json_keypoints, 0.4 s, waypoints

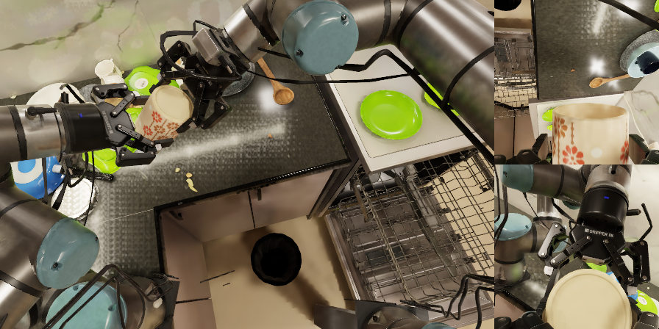R 354 191 360, -41 75 -52, 69 63 36, 79. L 349 207 337, 53 -61 -59, 84 50 24, 88. Camera 77 -10 771, 41 10 -91, 11 -99 -6
{"right": {"points": [403.6, 100.9, 422.5, 320.1, 159.9, 342.4, 388.7, 222.2, 378.5]}, "left": {"points": [286.0, 280.3, 407.6, 394.4, 234.1, 349.2, 304.5, 180.6, 323.8]}}

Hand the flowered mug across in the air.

{"right": {"points": [399.8, 104.4, 427.4, 330.4, 176.2, 354.5, 371.1, 213.2, 376.2]}, "left": {"points": [286.1, 280.3, 407.8, 394.5, 234.1, 349.4, 304.6, 180.6, 324.1]}}
